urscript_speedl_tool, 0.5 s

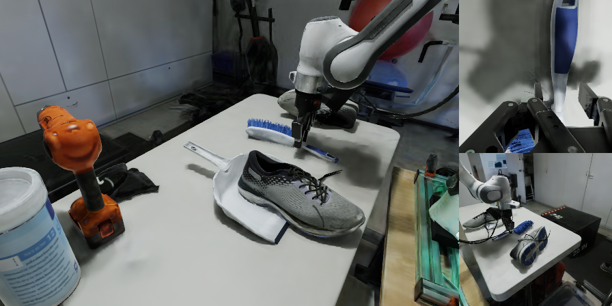R 234 422 728, 1 100 0, -57 1 -82, 45. Camera 451, 2 54 84, 100 -3 0

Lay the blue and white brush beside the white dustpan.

speedl(in_tool([-0.001, -0.001, -0.226, 0.00, 0.00, 0.00]), a=5)
rq_move(125)
